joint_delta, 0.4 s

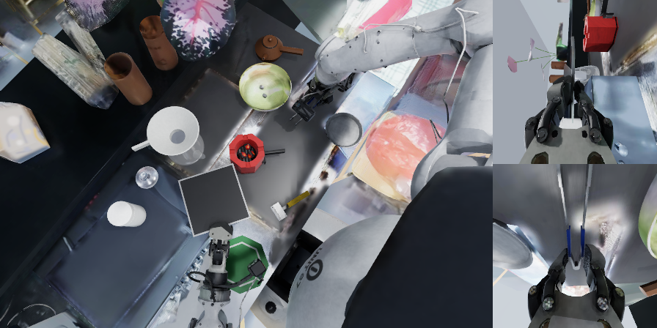R joints -133 22 96 -95 -48 -38 21, 312 -484 15, 0 0 -100, 98 -17 0, 29. L joints 68 -34 -19 -110 147 30 -2, 307 41 137, 50 -87 0, 0 0 -100, 3. Camera 246 16 885, 14 -20 -97, -81 -58 0

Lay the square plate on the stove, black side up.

R501500498503498498492527 L507470508485537466455497
